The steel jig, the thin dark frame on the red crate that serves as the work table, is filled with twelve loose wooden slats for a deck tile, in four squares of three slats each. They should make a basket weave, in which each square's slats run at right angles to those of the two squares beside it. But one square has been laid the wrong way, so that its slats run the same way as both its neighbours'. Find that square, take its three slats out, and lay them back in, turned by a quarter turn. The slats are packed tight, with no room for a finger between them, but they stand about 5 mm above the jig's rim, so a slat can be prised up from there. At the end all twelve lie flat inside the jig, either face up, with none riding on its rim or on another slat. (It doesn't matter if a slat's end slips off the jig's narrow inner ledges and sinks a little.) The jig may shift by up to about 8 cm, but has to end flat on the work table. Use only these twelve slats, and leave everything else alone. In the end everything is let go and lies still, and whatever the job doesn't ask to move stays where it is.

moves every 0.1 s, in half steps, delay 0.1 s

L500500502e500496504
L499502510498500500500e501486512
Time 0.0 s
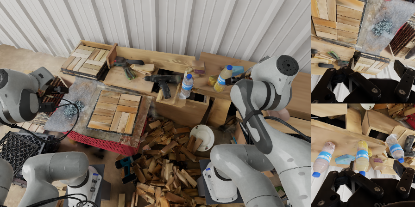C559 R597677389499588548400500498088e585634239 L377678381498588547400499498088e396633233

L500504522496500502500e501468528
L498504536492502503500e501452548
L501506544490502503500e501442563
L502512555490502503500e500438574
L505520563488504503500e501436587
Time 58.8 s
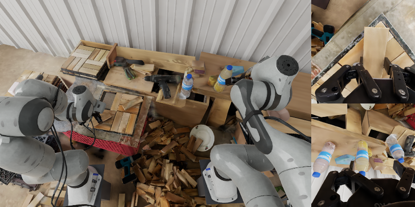C559 R597677389499588548400500498088e585634239 L404762383501600500446500584048e396608314

L509498549500474500490
L512500570498468500490
L510502572498466502490
L505502543498480502490
L508500541498480502490
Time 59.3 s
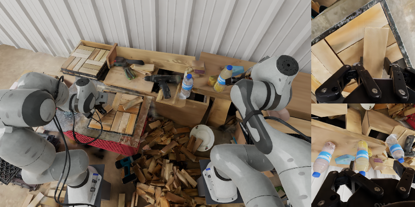C559 R597677389499588548400500498088e585634239 L406762397501600500426500568048e395610321

L508498555500468500490
L507500547500478500490
L507504545498480500490
L506500553500470500490
L509498549500480502490
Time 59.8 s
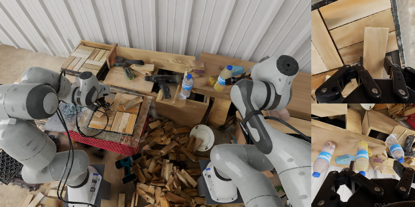C559 R597677389499588548400500498088e585634239 L408761410502600501412501547048e394613328

L506504539498482502490
L502502536498478502490
L505500543498480500490
L505504531498486500490
L500502522500488500490
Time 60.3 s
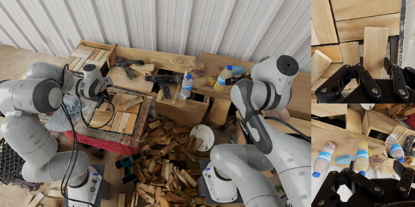C559 R597677389499588548400500498088e585634239 L410761419501600500405501532048e394617335

L500500520500490502490
L504500521500492502490
L502502516500492502490
L498502514500492500490
L498502516498492502490
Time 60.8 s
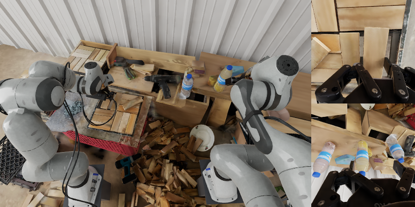C559 R597677389499588548400500498088e585634239 L411761423501600501403501525048e394618337

L500502516498492502490
L501502512
L497502506
L496502502
L496502502
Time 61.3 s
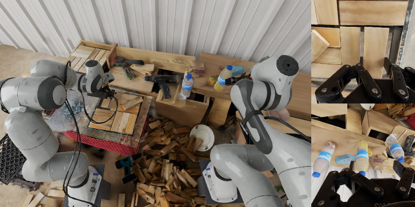C559 R597677389499588548400500498088e585634239 L412761425501600500402501521048e394619339

hold
hold
hold
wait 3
L506508501
L514516502
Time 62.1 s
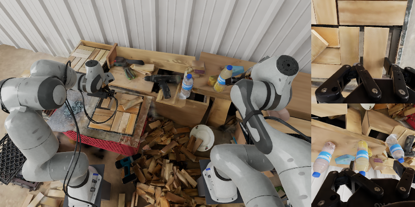C559 R597677389499588548400500498088e585634239 L411762425500600500402500521048e394619339

L512522501
L504520502
L496514502
L500510502
L502510502
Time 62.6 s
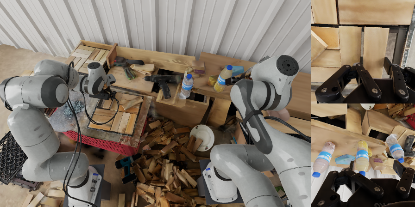C559 R597677389499588548400500498088e585634239 L413766426500600500402500521048e395621342

L504508500
L506506497
L506504497
L502508498
L498506500502500498514
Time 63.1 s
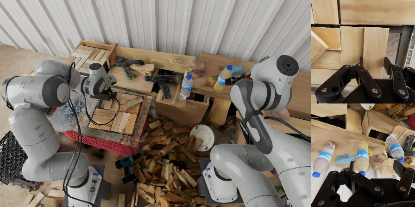C559 R597677389499588548400500498088e585634239 L414768425500600499402500521048e395622343

L500504500502500498509
L500500500500500500509
hold
hold
hold
